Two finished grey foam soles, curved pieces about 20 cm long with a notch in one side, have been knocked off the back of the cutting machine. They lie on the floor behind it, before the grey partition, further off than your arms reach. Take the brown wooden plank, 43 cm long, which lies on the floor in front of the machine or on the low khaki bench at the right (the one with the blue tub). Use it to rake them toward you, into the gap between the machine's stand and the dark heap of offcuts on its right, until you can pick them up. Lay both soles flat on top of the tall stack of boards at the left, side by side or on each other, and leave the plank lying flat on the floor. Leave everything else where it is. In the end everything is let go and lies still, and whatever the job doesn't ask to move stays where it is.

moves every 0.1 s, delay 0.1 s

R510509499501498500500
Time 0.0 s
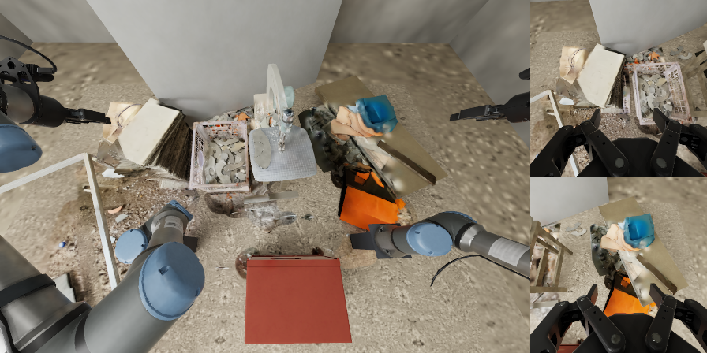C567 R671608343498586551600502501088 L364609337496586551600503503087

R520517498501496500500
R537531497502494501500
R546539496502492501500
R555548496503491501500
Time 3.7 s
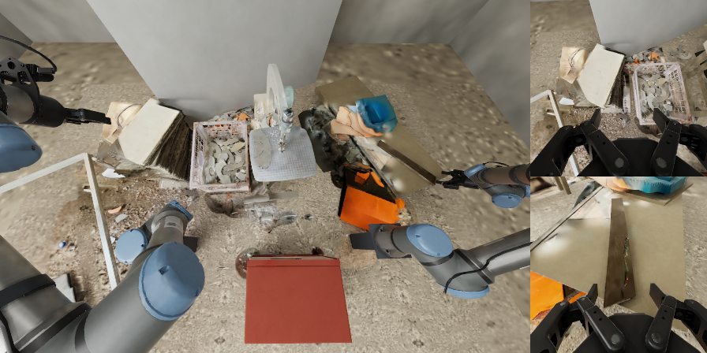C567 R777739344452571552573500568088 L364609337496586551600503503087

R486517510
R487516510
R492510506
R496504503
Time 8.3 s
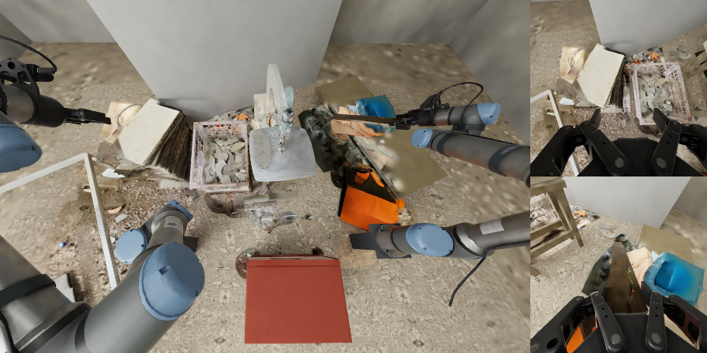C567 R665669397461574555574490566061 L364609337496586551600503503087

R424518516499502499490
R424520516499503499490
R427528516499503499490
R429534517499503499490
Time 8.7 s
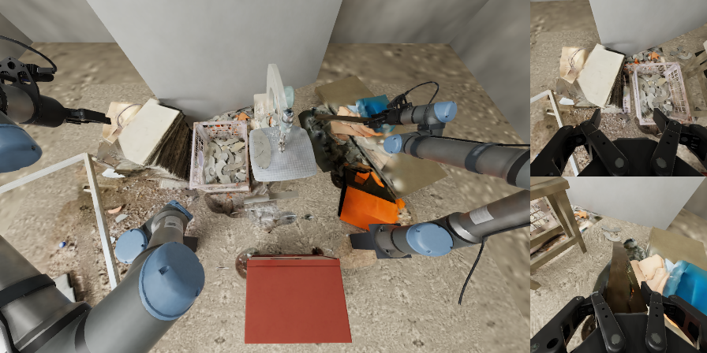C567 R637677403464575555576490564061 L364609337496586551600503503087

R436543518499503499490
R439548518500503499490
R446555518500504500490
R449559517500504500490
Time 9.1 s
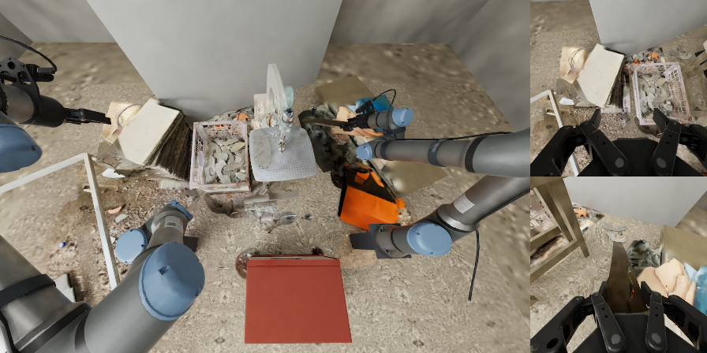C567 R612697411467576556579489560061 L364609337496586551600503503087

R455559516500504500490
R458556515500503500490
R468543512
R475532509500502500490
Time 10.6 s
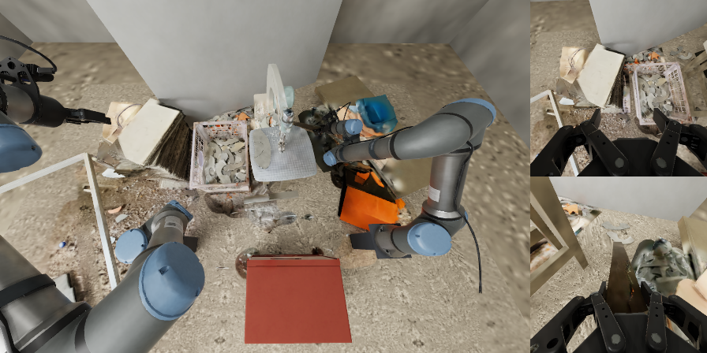C567 R589720428474576560585489551061 L364609337496586551600503503087

R467505548500507500490
R468507546500507500490
R470509544500507500490
R480521527500504500490
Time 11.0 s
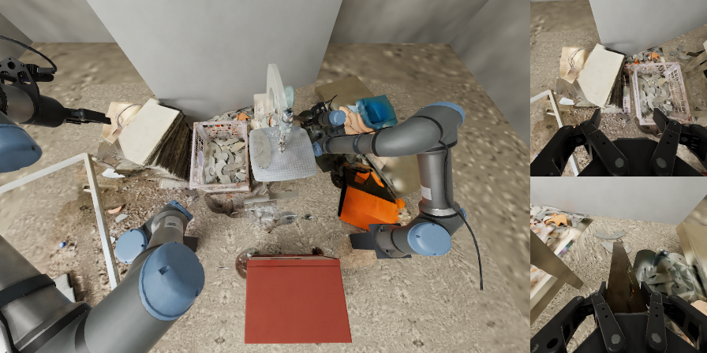C567 R577722445479575562590489543061 L364609337496586551600503503087

R491531513
R502532492500501500490
R505523484
R503512472499503500490
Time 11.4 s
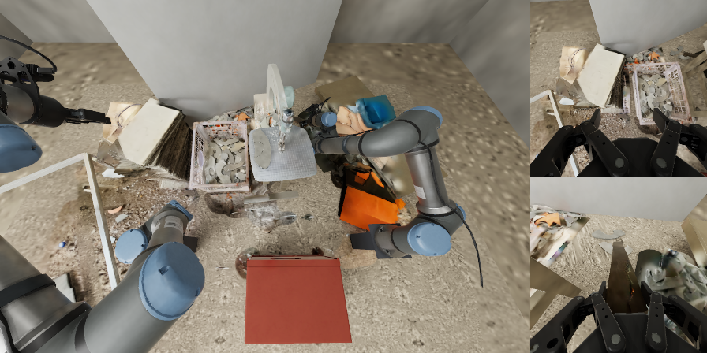C567 R576732446480575563591489541061 L364609337496586551600503503087

R499505468499503499490
R496499465499504499490
R496498466499504499490
R497498464499504500490
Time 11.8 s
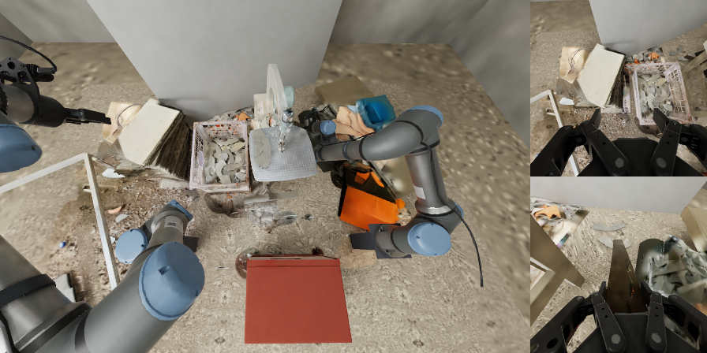C567 R575734434484576562592489537061 L364609337496586551600503503087

R498498463499504500490
R502498460
R504498459499502500490
R507498456498501499490
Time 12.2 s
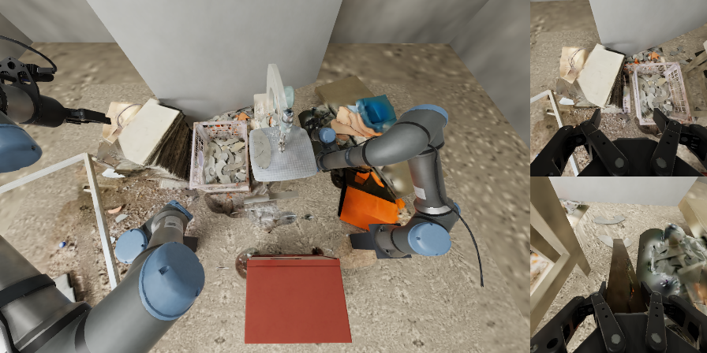C567 R575734419487577562594489533061 L364609337496586551600503503087

R507497456
R508495455497500499490
R507493455497499499490
R507491455496499498490
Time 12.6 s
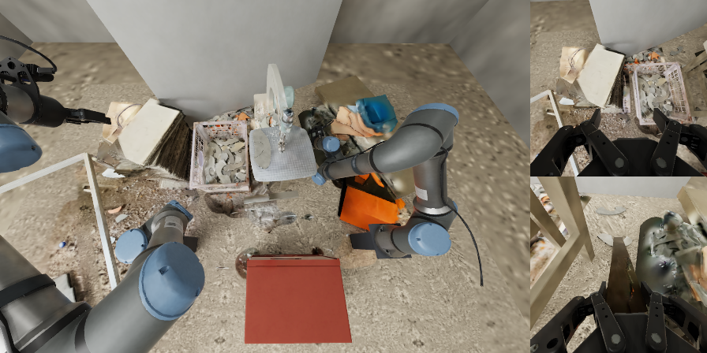C567 R578732403488580559594489533061 L364609337496586551600503503087

R507491455496499497490
R507491456495500497490
R507491455495500497490
R508491455495500498490
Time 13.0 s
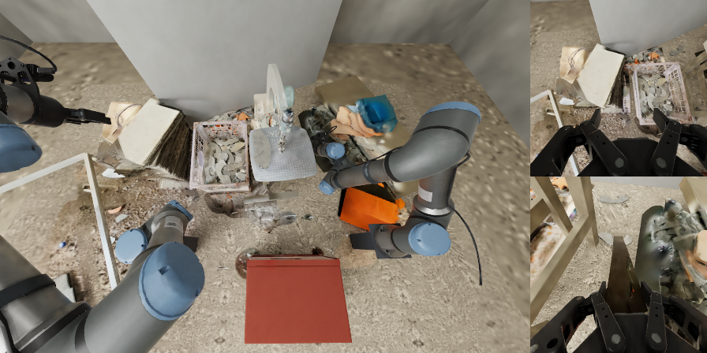C567 R580729386490583554593488535061 L364609337496586551600503503087

R509490455495499498490
R510490456494499497490
R510490456494499497490
R512490457494500497490
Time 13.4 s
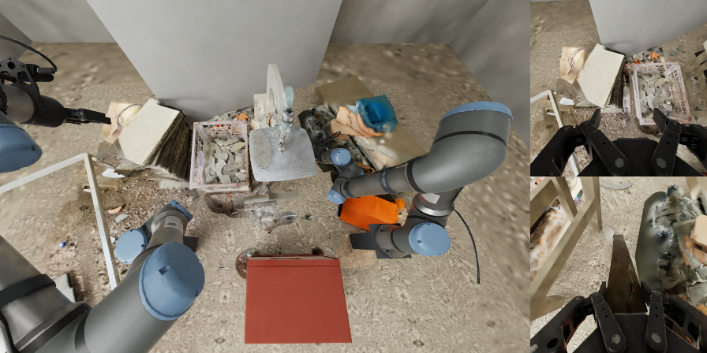C567 R584726369493587548592487536061 L364609337496586551600503503087

R514491457495500498490
R516491457495500498490
R518492457495499498490
R519491458494500498490
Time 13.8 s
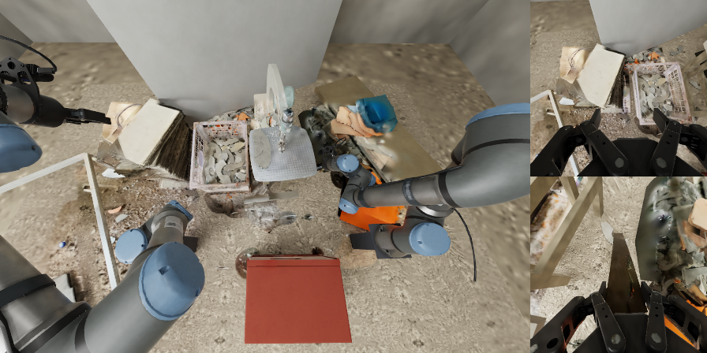C567 R589723354495591542592487537061 L364609337496586551600503503087

R520492459495500498490
R518489465497500499490
R515487471
R506471491507499503490
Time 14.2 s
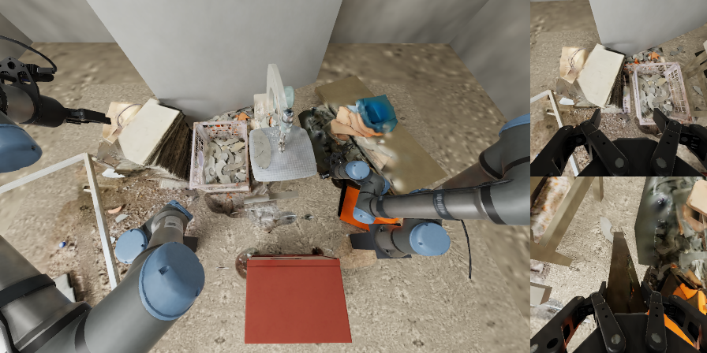C567 R596719340497592538592488538061 L364609337496586551600503503087

R500458506514498506490
R496456514517498507490
R497463511514498506490
R498480505508499503490
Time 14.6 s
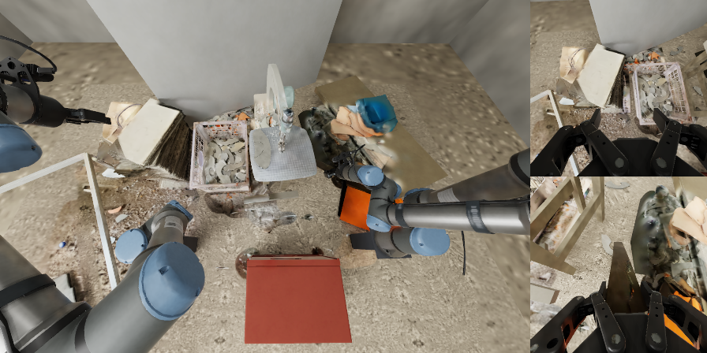C567 R595705343489584553592487538061 L364609337496586551600503503087

R500491502503499502490
hold
hold
hold
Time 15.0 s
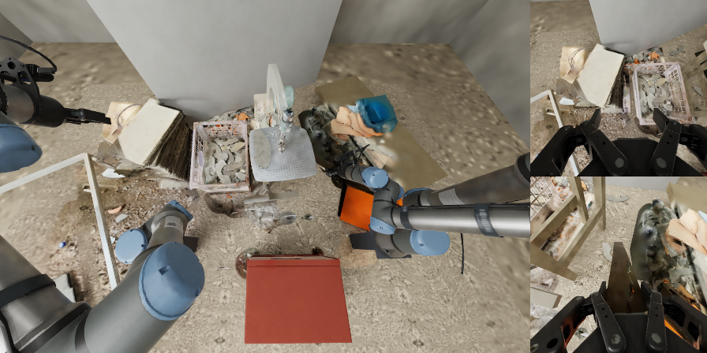C567 R595702343487582556592488539061 L364609337496586551600503503087

hold
R499502513
R497503527501499500490
R492504549501498501490
R490505561502497501490
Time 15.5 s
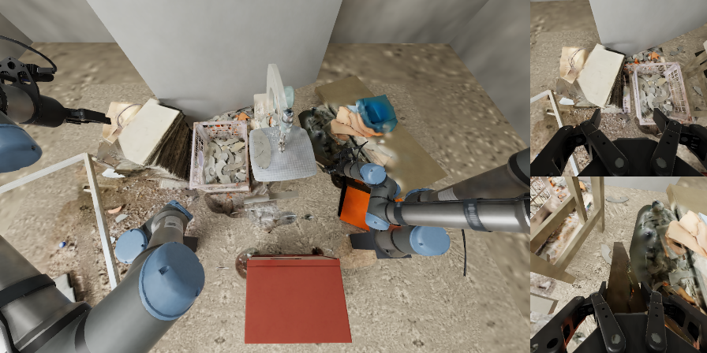C567 R594703352487582556591488540061 L364609337496586551600503503087

R489506573502497502490
R489507574502497502490
R487508575502497502490
R485510575502497501490
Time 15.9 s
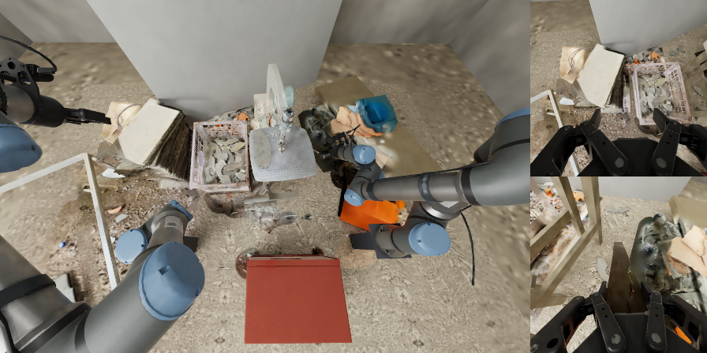C567 R590706379483580557590489543061 L364609337496586551600503503087

R483512574503497501490
R482513574503497502490
R480515572503497502490
R479516572502497502490
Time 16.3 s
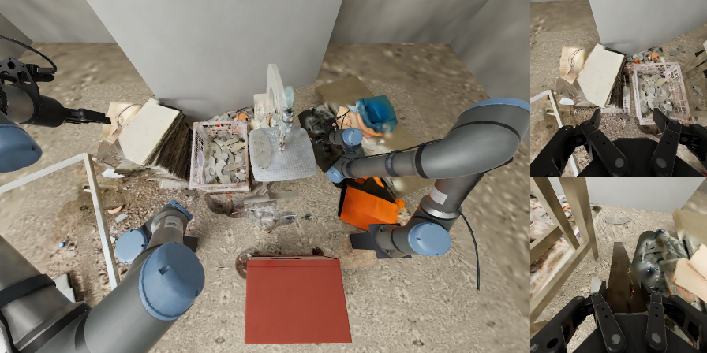C567 R584711407479577560588489546061 L364609337496586551600503503087

R479517568502497502490
R480516566502497502490
R484513552502497502490
R488510540
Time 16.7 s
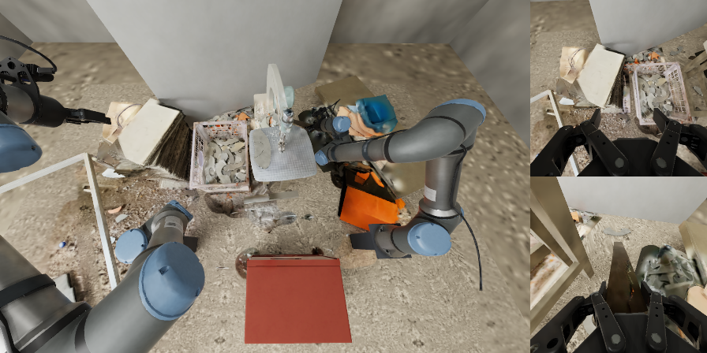C567 R576716431475575561587490549061 L364609337496586551600503503087

R494506519
R497502508
hold
hold
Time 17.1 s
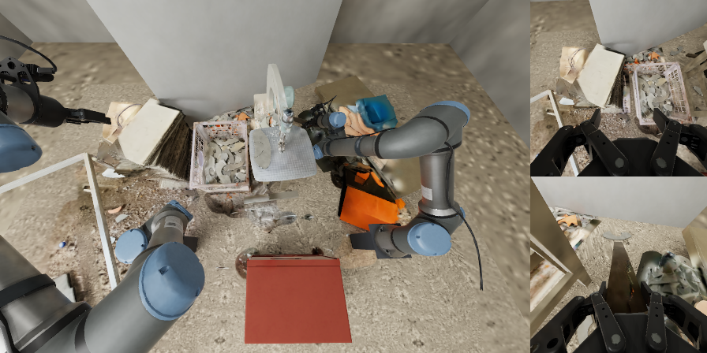C567 R575718436474575561587490549061 L364609337496586551600503503087

hold
R496503512501499500490
R491506524501498501490
R486511541502497502490
R483514548502496502490
R482516554502496502490
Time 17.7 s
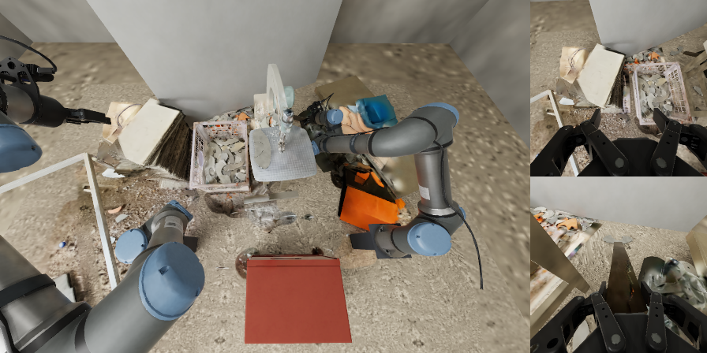C567 R570721448471573561585490552061 L364609337496586551600503503087

R481516553502496502490
R484520547502497502490
R486525541502497501490
R495531522
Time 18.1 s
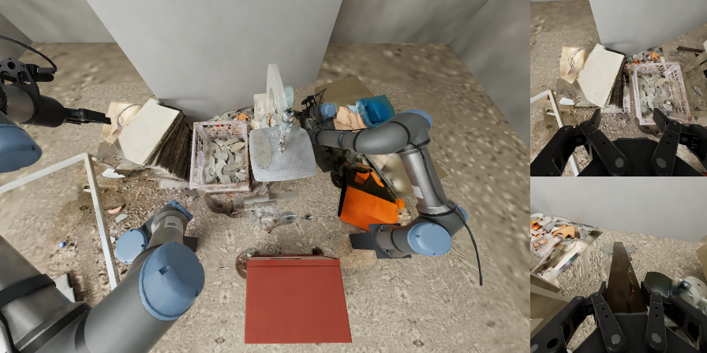C567 R564728466466571562583491556061 L364609337496586551600503503087

R501533506
R508525486499501500490
R511516479498502499490
R512503471498502498490
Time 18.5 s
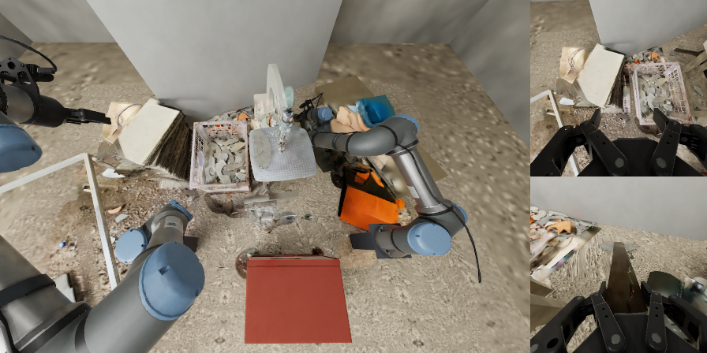C567 R566738464467572561583491555061 L364609337496586551600503503087

R509494470498502498490
R509491468498503498490
R509491469497503498490
R509492468497503498490
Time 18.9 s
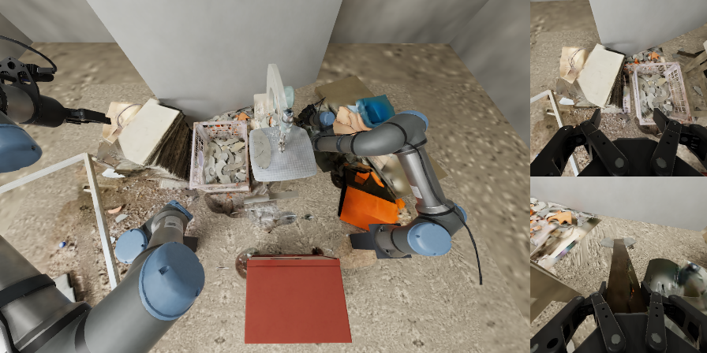C567 R570736452471575560584490553061 L364609337496586551600503503087

R510492467497503498490
R510493465498504498490
R511493464498503498490
R511495462498503499490
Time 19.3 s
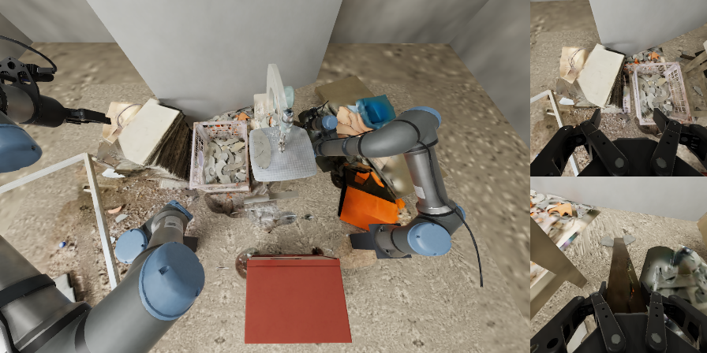C567 R574734439476578558586490550061 L364609337496586551600503503087

R512495461498503499490
R513497459499504499490
R513497458499504499490
R512498457499504499490
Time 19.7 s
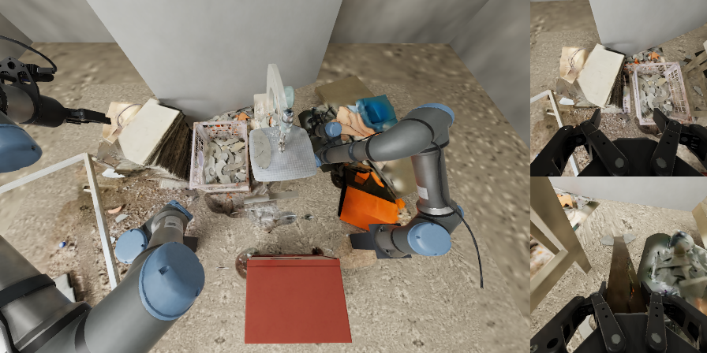C567 R578734424479579557588490546061 L364609337496586551600503503087

R511498457499504500490
R509499456499504500490
R508499456499504500490
R505498456499504499490
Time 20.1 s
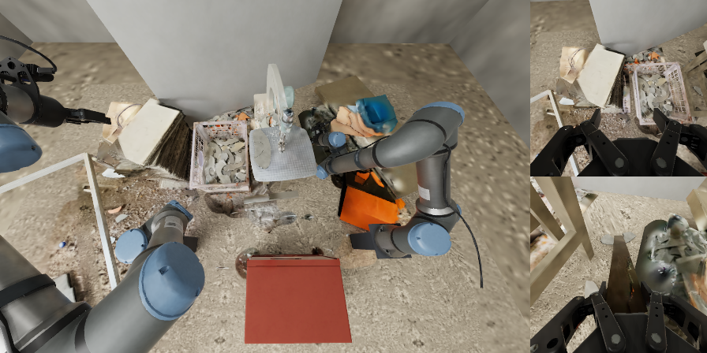C567 R582734407483580557590490542061 L364609337496586551600503503087

R503498456499504499490
R500499455499504499490
R499499455498504500490
R500499455498503500490
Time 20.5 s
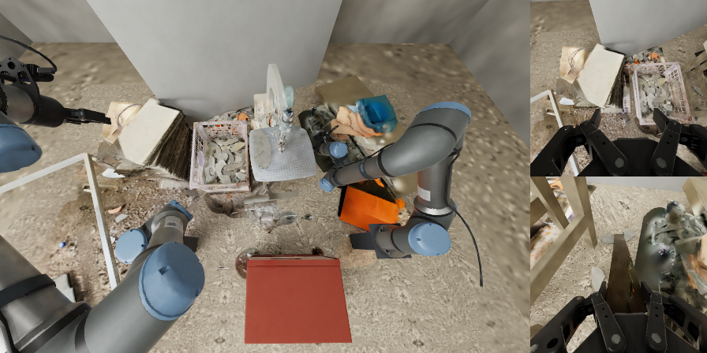C567 R583734390487582556592490537061 L364609337496586551600503503087

R501498455499503500490
R504499455499502499490
R506499455
R509499456499501500490
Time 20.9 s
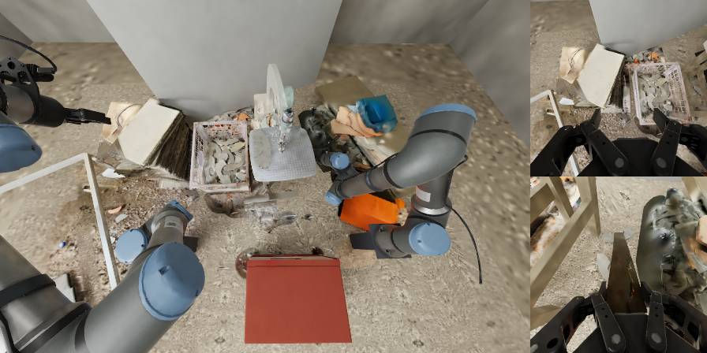C567 R584734374489583555593489535061 L364609337496586551600503503087

R511499457499501500490
R510494466
R508490473501500501490
R502474492506500503490
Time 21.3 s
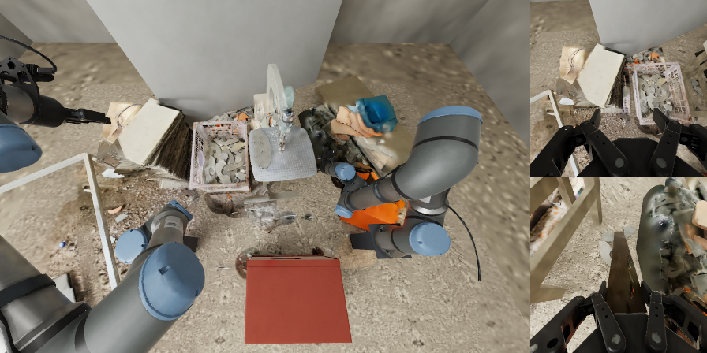C567 R587732360489583554593490534061 L364609337496586551600503503087

R498461505510499504490
R495456514510499504490
R496463511509499503490
R498479506505500502490
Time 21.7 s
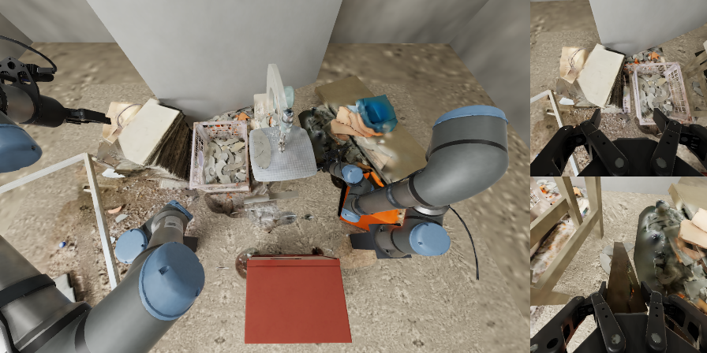C567 R587719362485576563594490534061 L364609337496586551600503503087

R499492502
hold
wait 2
R501498496499494499490
R503497491498488498490
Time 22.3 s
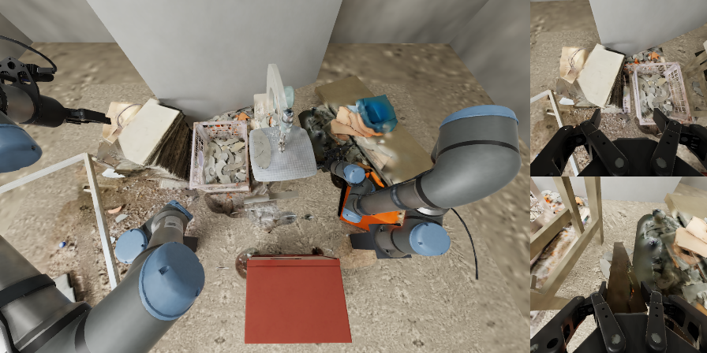C567 R586717362484575564593490535061 L364609337496586551600503503087

R506495483498478497490
R507494477497472497490
R508493473497468497490
R509492473496467497490
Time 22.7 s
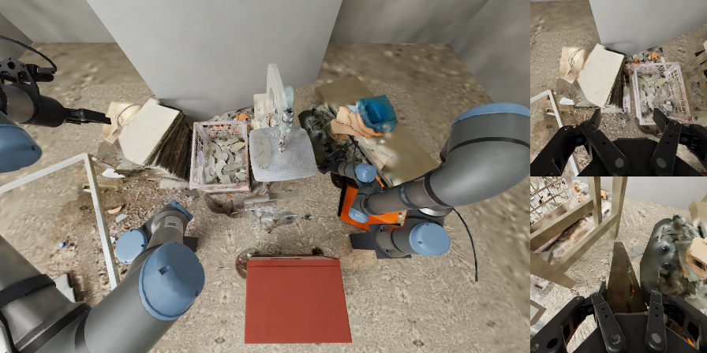C567 R589715355467578553576489564061 L364609337496586551600503503087

R507500477497472497490
R506507482497476497490
R502525491499487498490
R500536497499494499490
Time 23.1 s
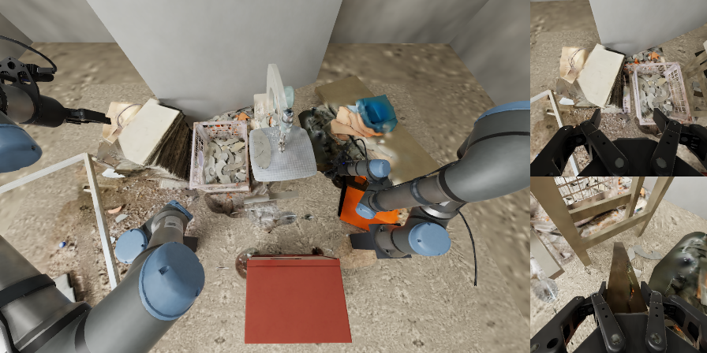C567 R591717347456581538552489585061 L364609337496586551600503503087

R510545492495503499490
R522543484491506497490
R533544477489508496490
R533544477489507495490
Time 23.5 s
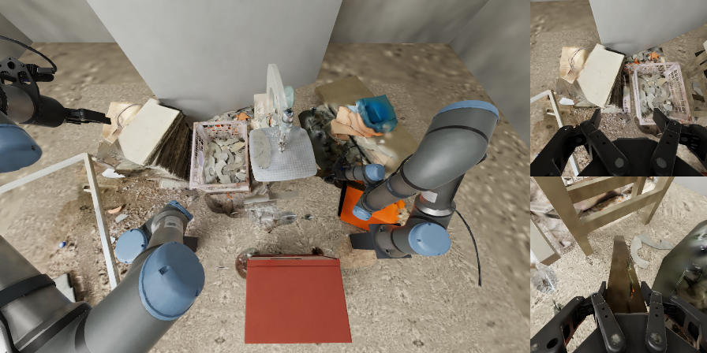C567 R597733343460586533556495583061 L364609337496586551600503503087

R532547477490505494490
R529548479491503494490
R526552481493501493490
R525553483494501494490
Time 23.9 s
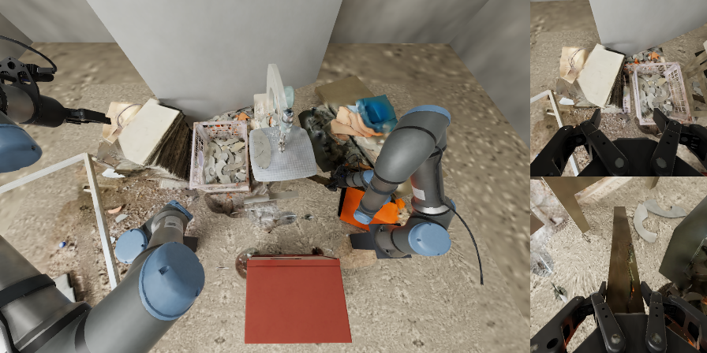C567 R608751334468592524560500580062 L364609337496586551600503503087

R521555486495500493490
R519556487496500494490
R514553490496500494490
R513550490496500495490
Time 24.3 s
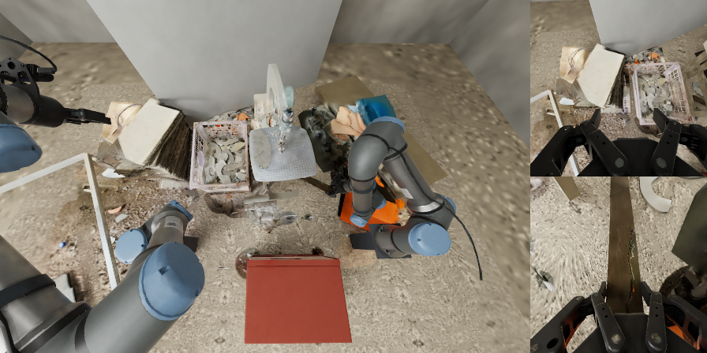C567 R615771329475595519560500580061 L364609337496586551600503503087

R509541493497500496490
R509535494498500497490
R505519497
R502508499
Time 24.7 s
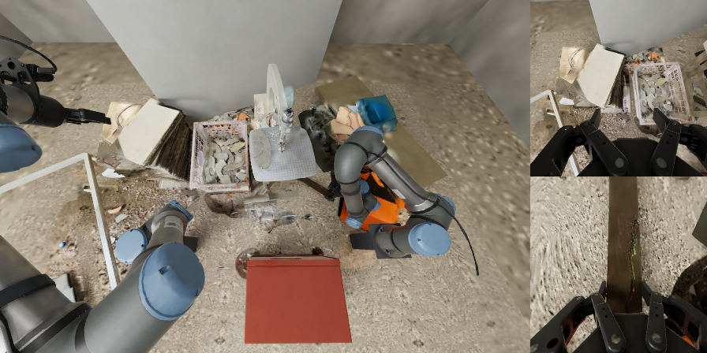C567 R618784327479597516560500580061 L364609337496586551600503503087

hold
hold
hold
R500500500500500500519
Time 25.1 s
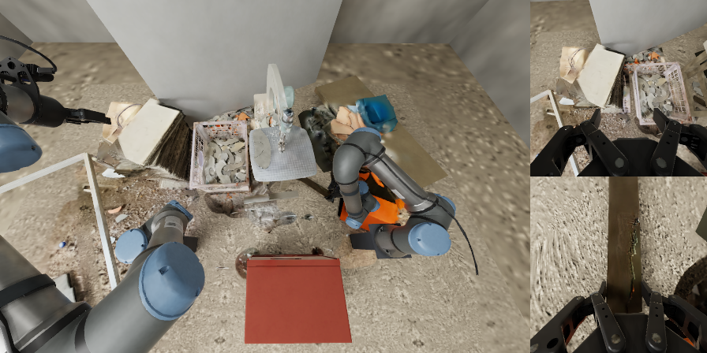C567 R618784327479597516560500580061 L364609337496586551600503503087

R500500500500500500519
R500499500500500500519
R501498500500500500514
R499487501498500497500
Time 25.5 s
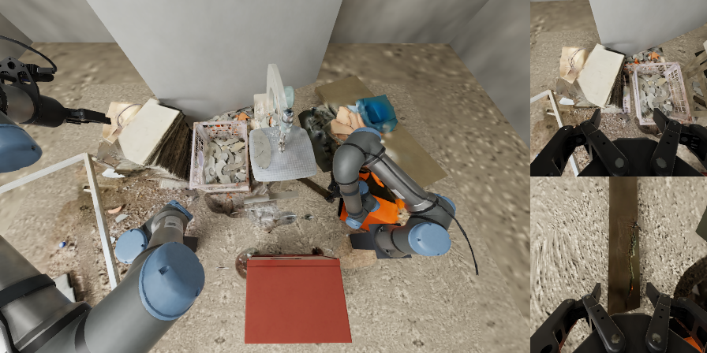C567 R617784327479597516560500580080 L364609337496586551600503503087

R497477502497500495500
R490459510494498492500
R487450514493496490500
R477458534495487491500
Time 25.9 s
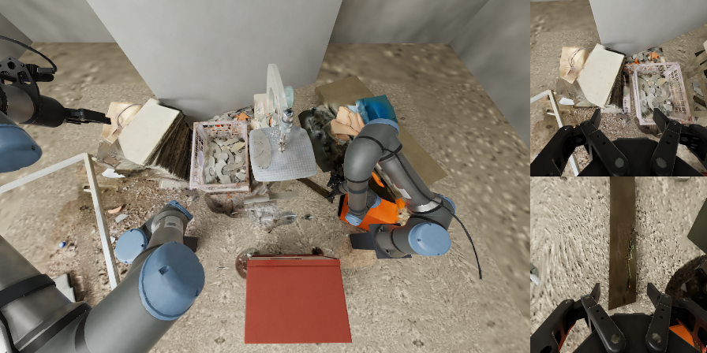C567 R615772330488599508558500581080 L364609337496586551600503503087

R470475548497480493500
R465491560499474496500
R465494560499473497500
R466499560499472497500
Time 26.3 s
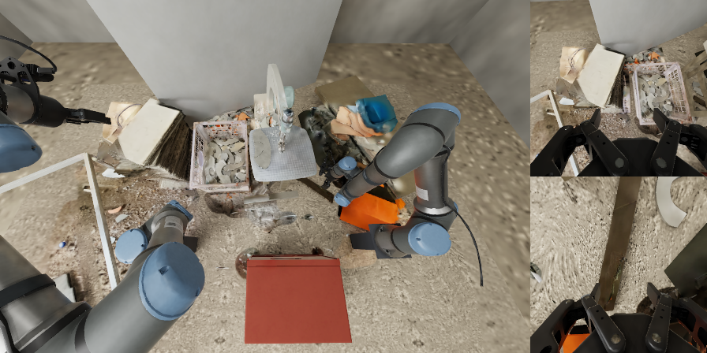C567 R604765349494600503532499595080 L364609337496586551600503503087

R466498561499472497500
R466499560499472497500
R467500560500472497500
R469504558500474497500
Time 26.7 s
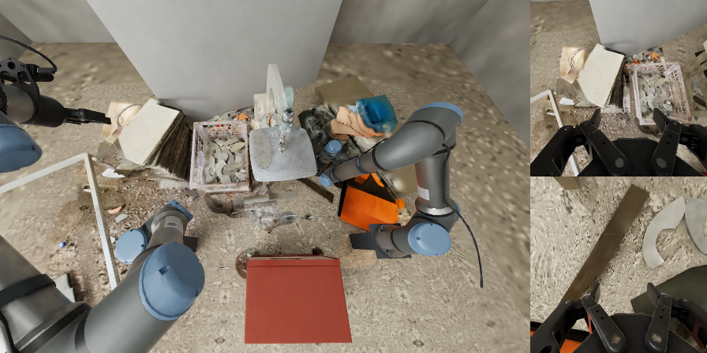C567 R591764372497600501497499600080 L364609337496586551600503503087

R470507555500475497500
R480525537499483497500
R489540521499490498500
R498544506499497499500
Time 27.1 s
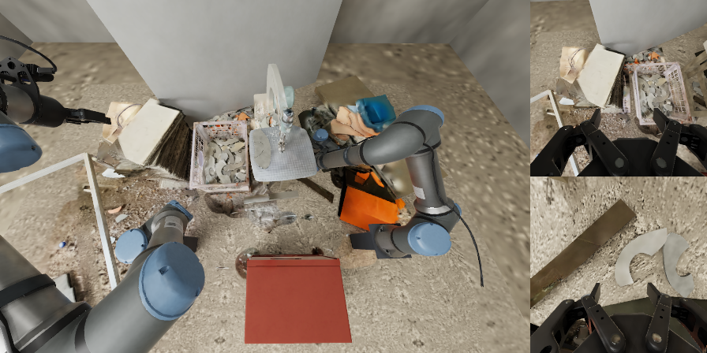C567 R583772388500600500473500596080 L364609337496586551600503503087

R499535503
R501519499
R501509499
hold
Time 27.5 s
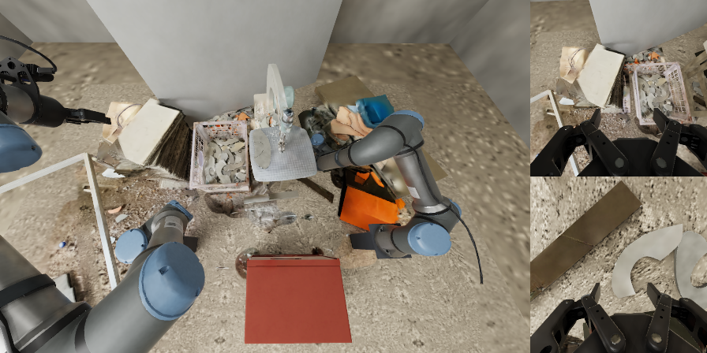C567 R582780388501600500472500596080 L364609337496586551600503503087

hold
R500510499500500500488
R500519499500500500488
R500524499500500500489
